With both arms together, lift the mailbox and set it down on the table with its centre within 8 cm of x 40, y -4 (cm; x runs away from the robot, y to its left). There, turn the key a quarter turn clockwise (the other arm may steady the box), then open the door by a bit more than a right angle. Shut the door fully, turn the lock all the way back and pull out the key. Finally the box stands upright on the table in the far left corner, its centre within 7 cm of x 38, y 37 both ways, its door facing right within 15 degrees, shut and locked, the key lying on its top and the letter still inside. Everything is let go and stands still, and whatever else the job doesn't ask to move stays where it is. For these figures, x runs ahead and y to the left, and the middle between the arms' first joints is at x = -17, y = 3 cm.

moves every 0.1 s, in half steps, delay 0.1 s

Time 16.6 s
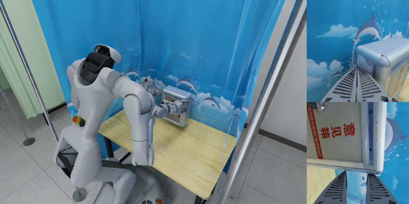C534 R567696529571534562526406523061e477677399 L528696576589534530532501405000e383674501

R484522527502494499500 L506522489
R486514520 L510516484
R486514517 L511514482
R486510515 L511508480
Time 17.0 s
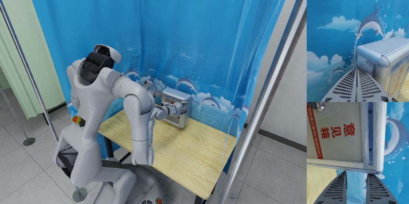C534 R567701531570534562525406523061e476677400 L527701578589534531533501405000e383674501

R488508510 L508506482
R491508508 L508506485
R491510505 L507508486
R492504507 L507502486
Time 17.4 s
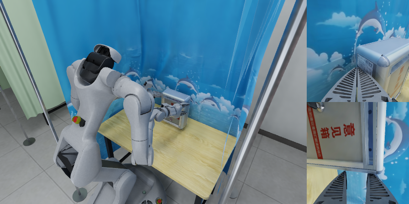C534 R567704531570534563525406523061e476677399 L527703578589534531532501405000e383674501

R495500504 L505496490
R497498500 L502494493
R496498501 L503494495
R497500500 L502494499
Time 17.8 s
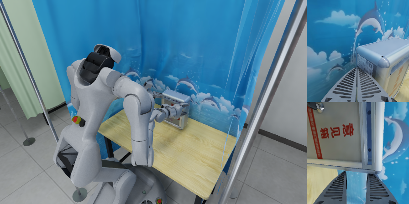C534 R567704531570534563525406523061e476676398 L527704577589533530531500405000e382674501

R502500496 L498496504
L498496504
hold
R497504500
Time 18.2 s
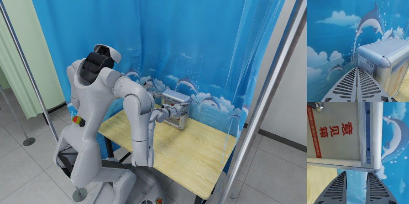C534 R567703530569533564524406523061e477676397 L527704578590533529531500405000e382674501

R497504500
hold
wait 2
R492502475504500505500 L483484504
R482504449507502508500 L465468512500500503500
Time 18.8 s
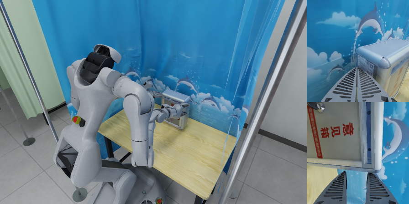C534 R567703529569534564525406522061e475676396 L527702578590533529531500405000e382674502

R453514448519508525491 L466442495496500511500
R429524458533514541491 L478418474494502518500
R424526470538518544491 L493404464494504518500
R426530482538520547500 L501404462496504517500
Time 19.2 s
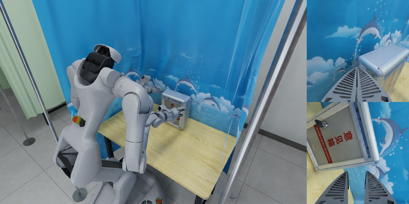C534 R557705522566535567544410504050e465672389 L521690576587541527530499405000e381672506

R429530506538518547500 L533438450498502510500
R431528528539518545500 L558466447
R436530542539518545500 L567490450
R437530549541518547500 L567498452
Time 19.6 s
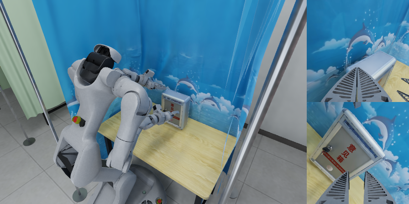C534 R543711525562537569569432474046e450667391 L528680566585547525528500404000e391672513

R438528554541516544500 L551512464
R462516533524510524500e487494519 L522512486e520502496
R462516533524510527500 L516516491
R474512525517506520495e505504509 L512514490e509502495
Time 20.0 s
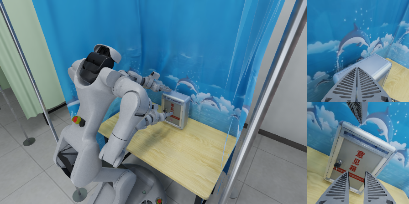C534 R532716533560536571579461453046e443664398 L537681560585546526529500404000e397673511

R491502514507502508495e517510496 L506508492e509502498
R474508528517506517500 L500514497
R476510524514506517500e505504509 L499514498e502502496
R464512534524510524500 L499522498
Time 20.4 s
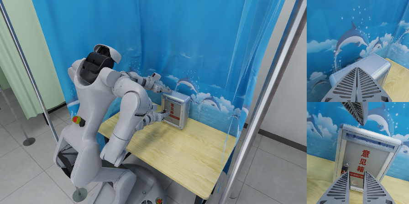C534 R527718537559536573581476446040e443664400 L538683559585546525529500404000e397674510

R460514540526510527500 L500526500
R462512538525510526500 L499532498
R484504522512506514500e509506508 L496524498
R495498510e516510497 L493524498
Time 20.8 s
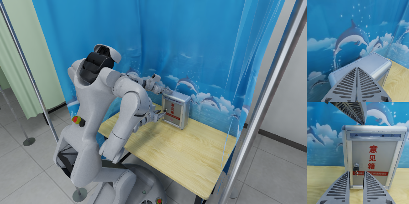C534 R520721543557534574579499439040e442663403 L539685559586544526529500404000e396674509

R500496506 L493524498498500507500
R498500504 L493524498498500507500
R495500504 L492524497498500507500
R495500504 L492524497
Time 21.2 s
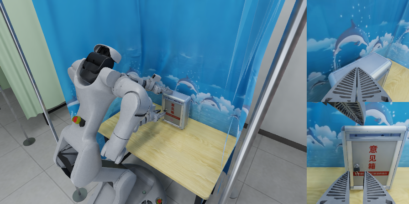C534 R521721544558534574579500439040e443665403 L539685559586544525528500404000e396674509

L492524497
L492524497
L492524497
L492524497
L492524497
L492524497
L492524497
R508504509 L492524497
R517510520 L492524497
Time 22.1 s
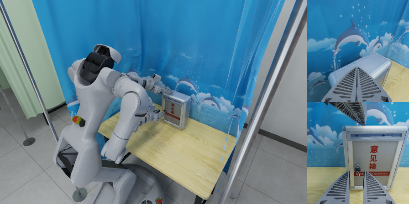C534 R520721544557534574579500439040e444665404 L539685559586545525528500404000e396674509

R524510524 L492524497
R524508527e535522520 L492524497
R522508526e538524517 L492524497
R525508526 L492524497
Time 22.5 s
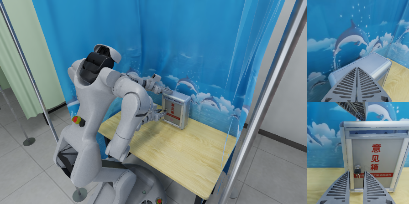C534 R524723549557535574579501439040e447667407 L539685559586545525528500404000e396674509

R516504515502502499460 L492524497
R510498505502502499460 L492524497
R504494502502500499481 L492524497
R504494502502500499481 L492524497
